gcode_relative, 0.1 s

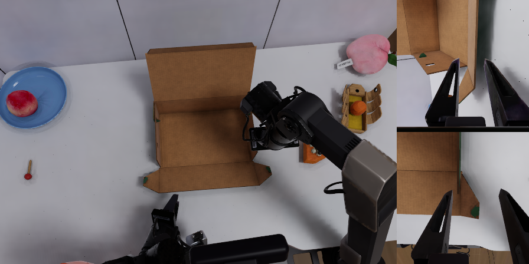R 298 -145 113, 14 0 -99, -2 -100 -1, 48. L 191 93 61, 81 -35 -48, -50 2 -86, 26. Camera 74 50 870, 34 -4 -94, -11 -99 0

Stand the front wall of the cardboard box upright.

T1 G91 G1 X0.0 Y0.0 Z0.0 A0.0 B0.0 C0.0 S47.9
T2 G91 G1 X5.1 Y-1.9 Z-2.7 A0.0 B-0.8 C0.0 S27.1
